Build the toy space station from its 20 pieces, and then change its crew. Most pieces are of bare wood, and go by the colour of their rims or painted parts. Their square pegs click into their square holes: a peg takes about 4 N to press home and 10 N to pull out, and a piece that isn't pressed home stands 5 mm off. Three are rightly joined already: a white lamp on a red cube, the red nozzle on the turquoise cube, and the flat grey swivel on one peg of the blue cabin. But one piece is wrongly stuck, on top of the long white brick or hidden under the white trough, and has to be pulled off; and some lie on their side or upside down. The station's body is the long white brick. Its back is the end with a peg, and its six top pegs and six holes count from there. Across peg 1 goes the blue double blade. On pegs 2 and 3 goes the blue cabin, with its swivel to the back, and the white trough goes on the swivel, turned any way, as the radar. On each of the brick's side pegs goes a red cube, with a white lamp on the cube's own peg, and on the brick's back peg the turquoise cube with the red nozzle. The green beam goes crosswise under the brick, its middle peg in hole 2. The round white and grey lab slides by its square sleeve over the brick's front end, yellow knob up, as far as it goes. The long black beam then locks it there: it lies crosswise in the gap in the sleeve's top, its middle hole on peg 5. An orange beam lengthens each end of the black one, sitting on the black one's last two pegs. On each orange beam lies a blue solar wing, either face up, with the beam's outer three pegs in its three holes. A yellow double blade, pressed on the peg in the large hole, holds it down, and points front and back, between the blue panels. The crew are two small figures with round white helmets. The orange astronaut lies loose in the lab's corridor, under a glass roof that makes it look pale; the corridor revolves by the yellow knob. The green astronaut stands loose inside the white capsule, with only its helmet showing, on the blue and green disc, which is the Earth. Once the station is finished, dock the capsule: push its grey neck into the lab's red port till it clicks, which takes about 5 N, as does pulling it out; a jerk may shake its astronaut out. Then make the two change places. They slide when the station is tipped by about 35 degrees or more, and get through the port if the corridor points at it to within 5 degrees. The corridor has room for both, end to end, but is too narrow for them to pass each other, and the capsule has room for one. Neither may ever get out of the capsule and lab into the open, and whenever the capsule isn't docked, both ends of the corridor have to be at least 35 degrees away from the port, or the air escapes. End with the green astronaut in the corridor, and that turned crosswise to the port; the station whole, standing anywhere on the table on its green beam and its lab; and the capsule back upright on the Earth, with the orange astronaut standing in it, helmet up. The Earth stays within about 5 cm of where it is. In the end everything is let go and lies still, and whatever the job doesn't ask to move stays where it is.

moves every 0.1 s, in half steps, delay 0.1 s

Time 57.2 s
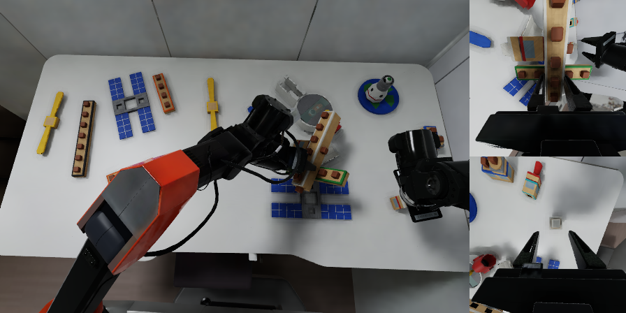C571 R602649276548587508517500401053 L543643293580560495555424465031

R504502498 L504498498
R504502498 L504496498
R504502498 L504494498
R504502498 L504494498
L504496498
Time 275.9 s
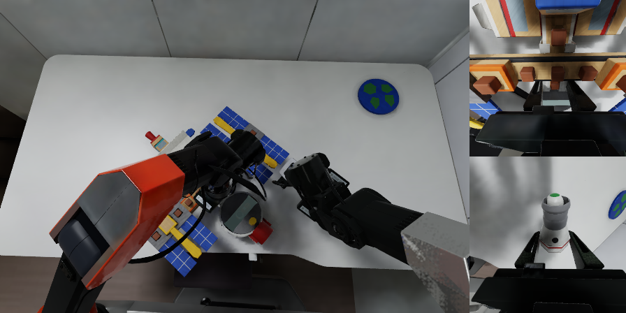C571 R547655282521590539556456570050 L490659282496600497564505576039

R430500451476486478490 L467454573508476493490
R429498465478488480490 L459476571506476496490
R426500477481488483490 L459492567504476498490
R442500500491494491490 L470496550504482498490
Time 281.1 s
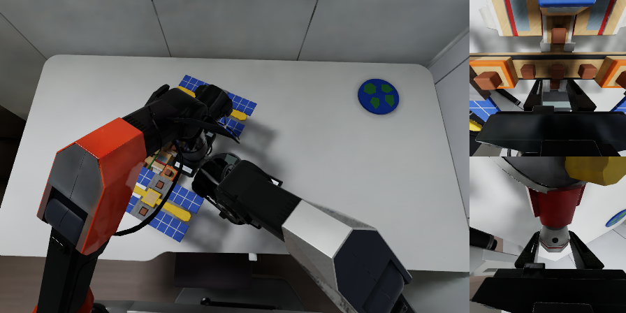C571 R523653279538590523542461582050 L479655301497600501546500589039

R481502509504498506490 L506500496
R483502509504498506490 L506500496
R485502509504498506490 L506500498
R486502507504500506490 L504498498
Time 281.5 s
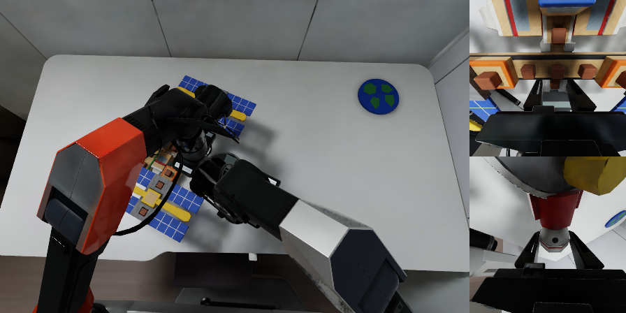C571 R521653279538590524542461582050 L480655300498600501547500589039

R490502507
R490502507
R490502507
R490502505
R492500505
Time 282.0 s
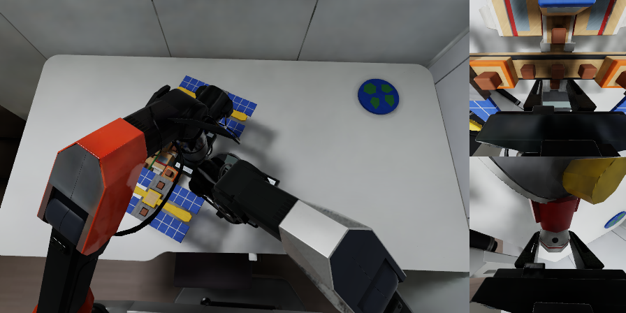C571 R521654279537590524542461582050 L479655300497600501547500589039

R492500505
R494500504
R494500502
R496500502
R496500502 L504500498
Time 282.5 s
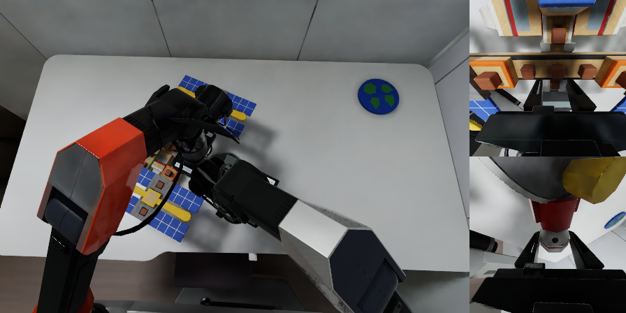C571 R521654280537590524542461582050 L479655301497600501546500589039

L504500498
L504500498
R502498498500500500490 L504500498
R508498495500500498490 L504500498
R508498495 L504500498
R512498493 L504500498
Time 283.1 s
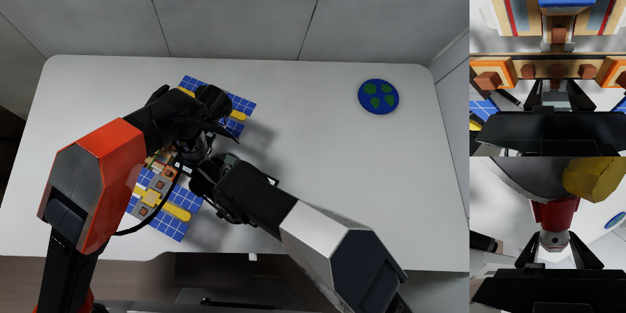C571 R521654279537590524542461582050 L479655300498600501547500589039

R516500493
R518498493
R516498495
R512498495 L496500502
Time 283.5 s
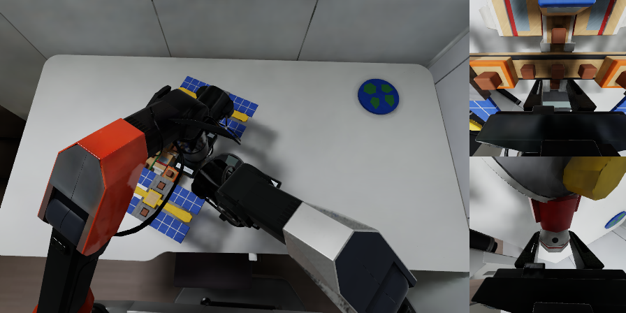C571 R522654279536590525542460581050 L480655300498600501547500588039

R512500497 L496500502
R512500497 L496500502
R512500495 L496500502
R510498495
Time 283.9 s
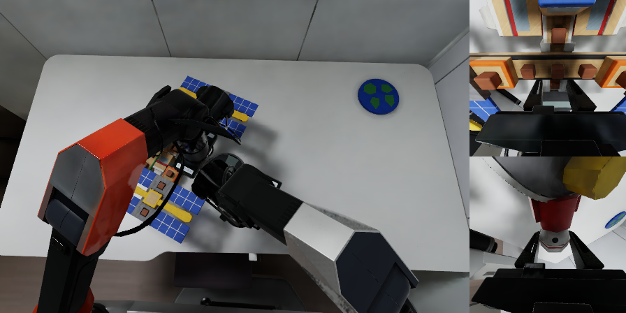C571 R522654279536590525543460581050 L480655300498600501547500588039

R510498495
R510500495 L496500502
R508500495 L496500502
R506500498 L496500502
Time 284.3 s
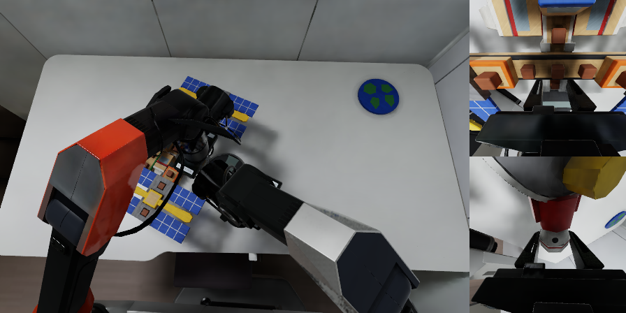C571 R522653278536590525542460581050 L480655300498600500547500588039

R506500498 L496500502
R504500498 L496500502
R504500500 L496500502
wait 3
R504500500498502498514
R502500500498502498514
R502502500500500500512
R494502498
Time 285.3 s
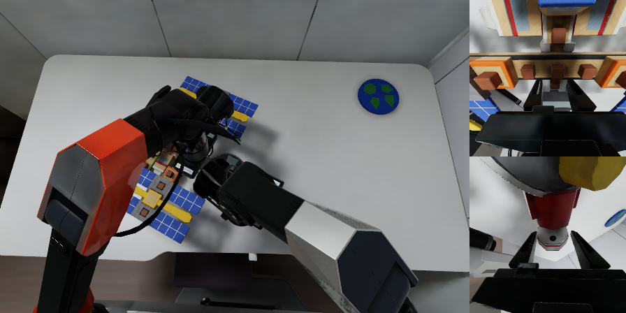C571 R523653279537590524542460581062 L480655300498600500547501588039

R496500496
R496498498
hold
R488482495
R481466489502498502500
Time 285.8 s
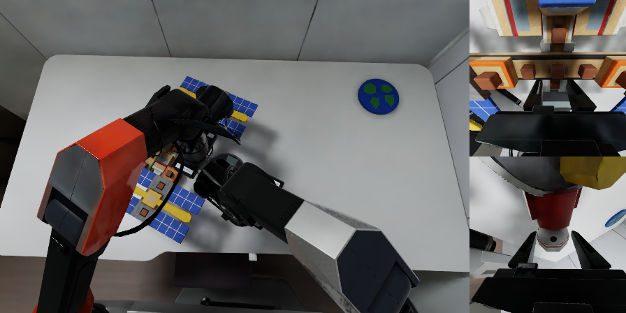C571 R523653278538589524543460581063 L480655300498600500547501588039

R471450486
R471442482502498504500
R473456494508500524471
R478474502513500541472
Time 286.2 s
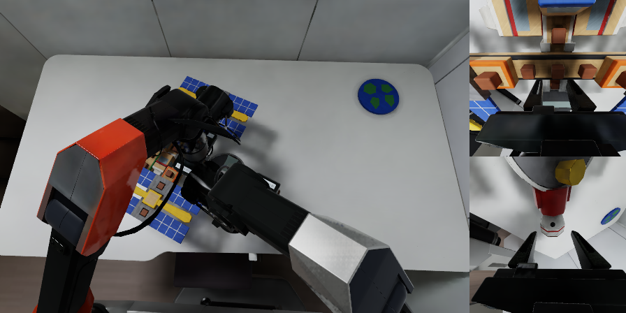C571 R517644276531591527544460580051 L480655300498600500547501588039

R484478507518500553484
R487482509520500559500
R485490513521502563500
R487494515521502565500
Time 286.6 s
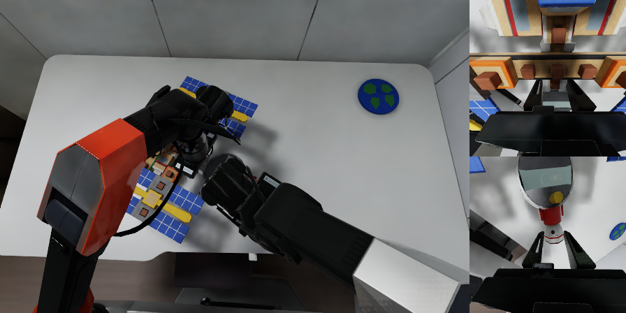C571 R511639280487589543561473575035 L480655300498600500547501588039

R489500519521500565500
R491506517518500561500
R495508512516502551500
R497510510513502543500
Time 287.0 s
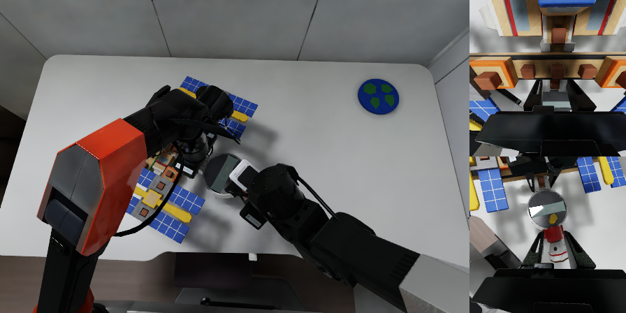C571 R507639283455572553568489573035 L480655300498600500547501588039

R498508506508500531500
R502510504505500520500
R502510500503500508500
R502508498
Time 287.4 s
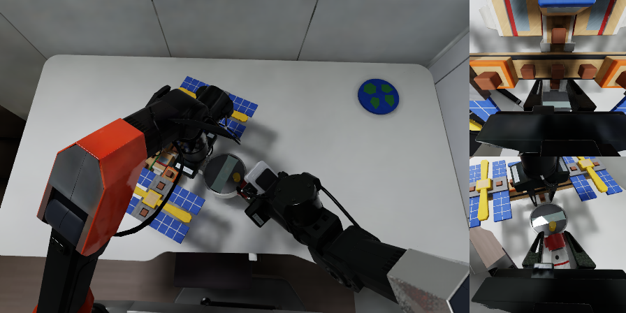C571 R506639285444561557569496572035 L480655300498600500547501588039

R502504498
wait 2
R488518507496500500500
R477532514494500500500
R471538520
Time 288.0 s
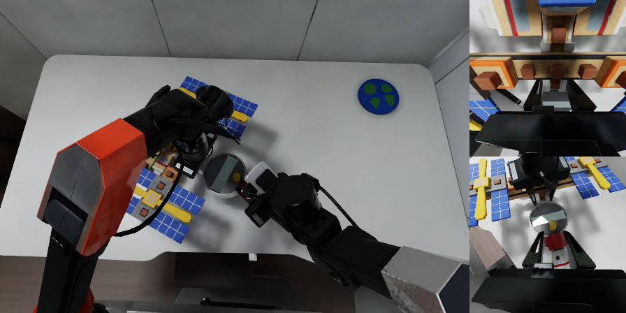C571 R505642286445562556570497572035 L480655300498600500547501588039

R472530522
R481514513500498502475
R490504505500498502475
R496498500500500502486
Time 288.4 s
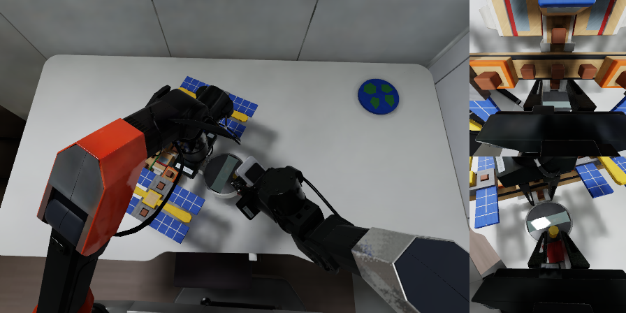C571 R502647288445563555569498572016 L480655300498600500547501588039

R496498500500500500495
R496498500500500500495
R496496500500500502495
R501498514500486502504
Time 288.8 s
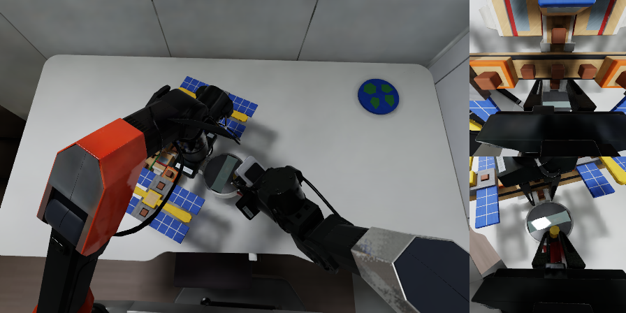C571 R502647289445563555569498572016 L480655300498600500547501588039

R508498527500474502500
R509496541500470502500
R505496546500472502500 L504500498
R500496530500484502500 L504500498
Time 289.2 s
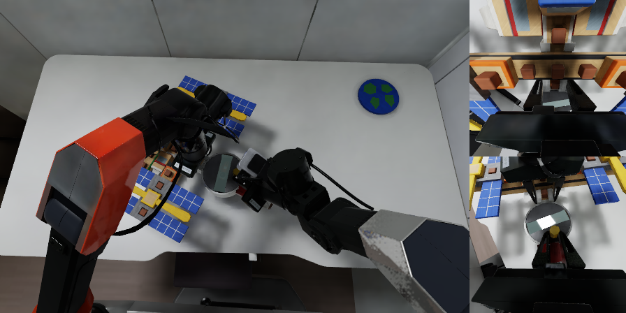C571 R502647293434563540552500585016 L479655300498600500547501589039

R496496524500486502500 L504500498
R491498519500480500500
R490496523500480502500
R493496517502488502500
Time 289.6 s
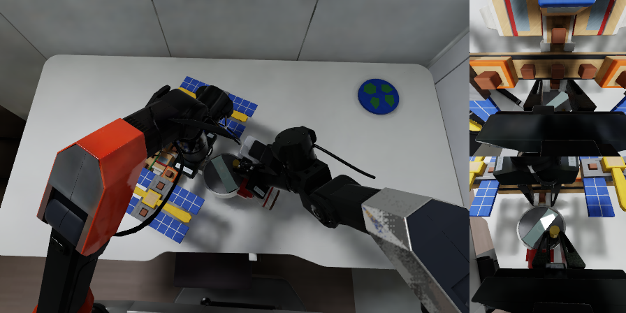C571 R502647297429563532542501591016 L480655300498600500547501588039

R491496513500490502500
R489498511500486500500
R487496511500484502500
R487496511500484502500
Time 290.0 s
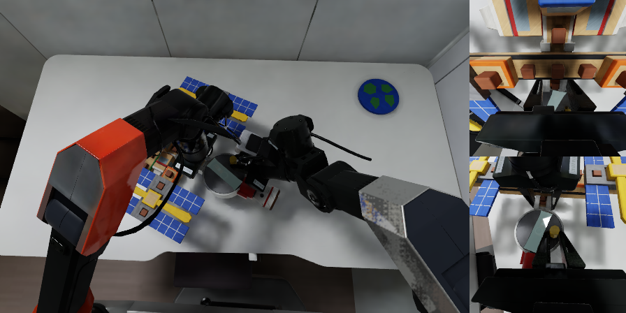C571 R500647299427563526534502594016 L480655300498600500547501588039

R491498509500488502500
R494498506
R498498502
hold
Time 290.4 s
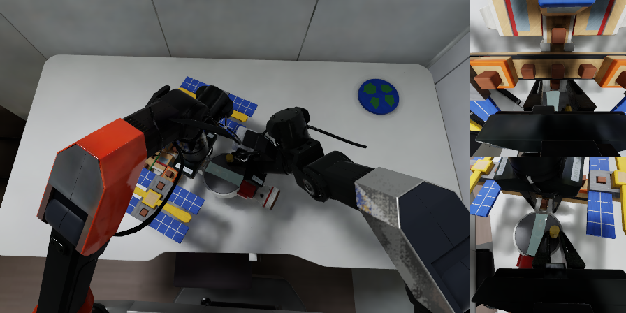C571 R498647299425563522529502596016 L480655300498600500547501588039

hold
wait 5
R498498500502500500515
R500498500500500500515
R502500500500500498510
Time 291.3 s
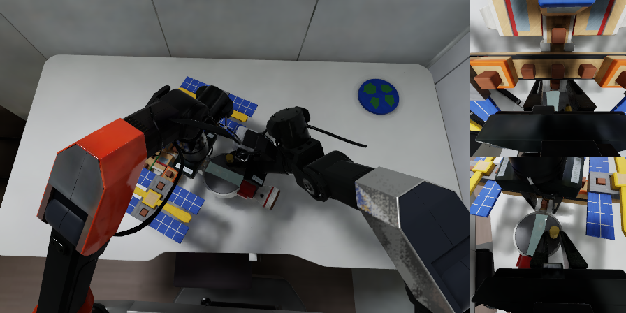C571 R498646300425562522529501596029 L480655300498600500547501588039

hold
hold
hold
R514492497
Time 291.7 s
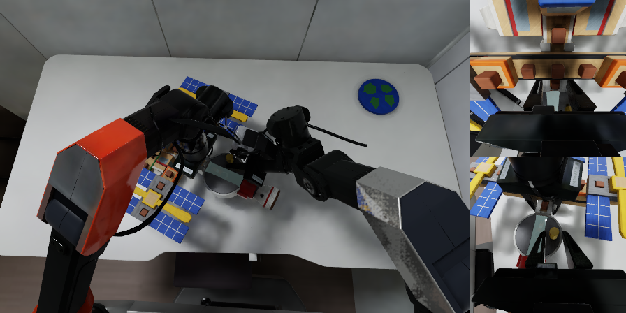C571 R498646300425562522528501596030 L480655300498600500547501588039

R526480494500500500500
R546466493502506502500
R562462494500510502500
R581470508500514500500
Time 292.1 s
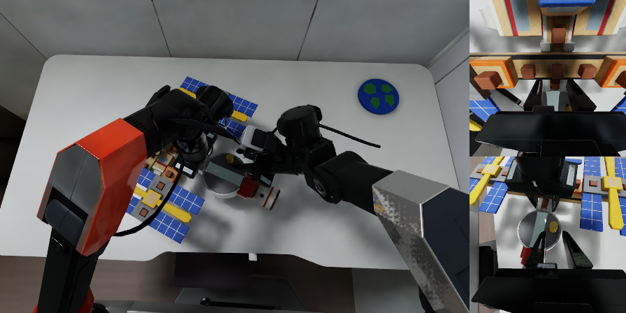C571 R505641298425562524531501595030 L480655300498600500547501588039

R592476523500520500500
R586494530498520498500 L499488492495500492490
R570504529498516498500 L501474482493500486490
R548506523498512500500 L498452474490500479490
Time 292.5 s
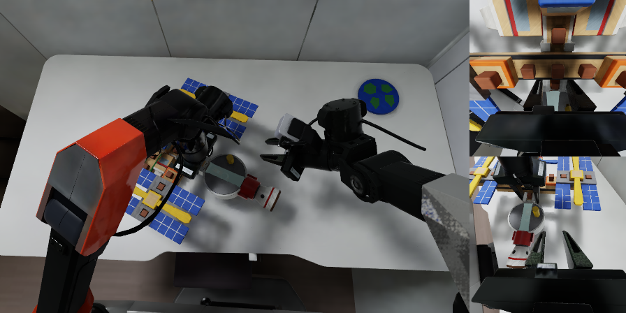C571 R520637304428562533542500591030 L481654298502600496547502588039

R535506515498508500500 L496436470488498473490
R519508507 L494430468488498471490
R506506502 L494430466488498471490
R500504498 L496432466488498471490
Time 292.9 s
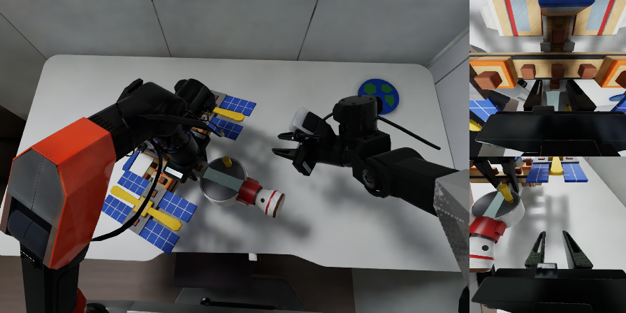C571 R525638306430562535545500589030 L481644291521597487548502588039

R500504498 L495432464486498471490
R500504498 L496432466486498471490
R502504498 L496434466486498471490
R502504498 L497436464488498471490
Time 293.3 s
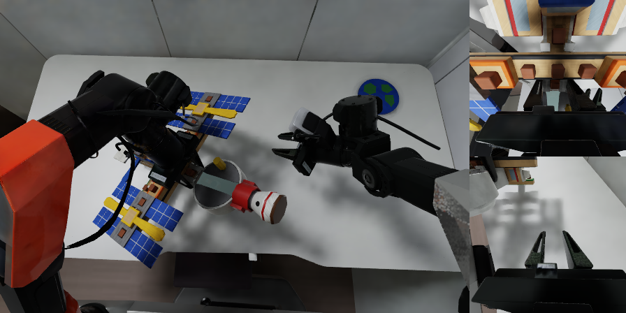C571 R525638306430562535545501589030 L481632284539589477548502588039

L497436464486498469490
L497436464486498471490
L498440468486498473490
L498454474490498477490
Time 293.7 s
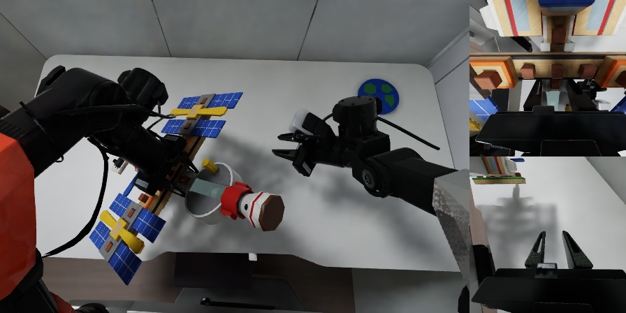C571 R525638305430562535545501589030 L480621278554578470548501588039

L501464480491498483490
L499480488495498490490
L502488494496500494490
L502492498
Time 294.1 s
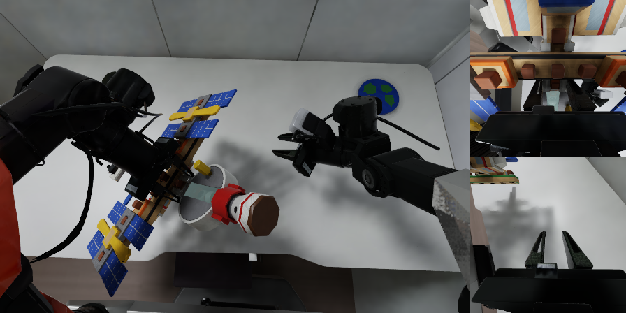C571 R525638305430562535545501589030 L480618276559574468548501588039

L504494498
L504496500
L504496500
hold
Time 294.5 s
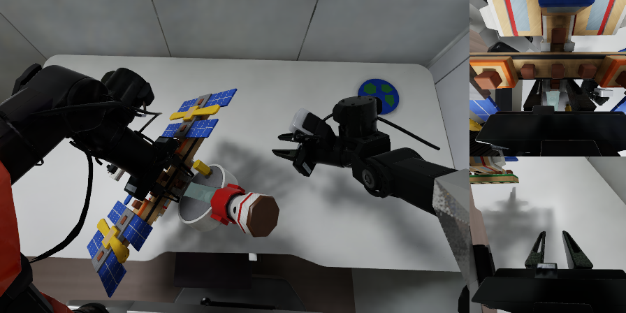C571 R525638305430562535545501589030 L480617276560573467548501588039

hold
hold
hold
hold
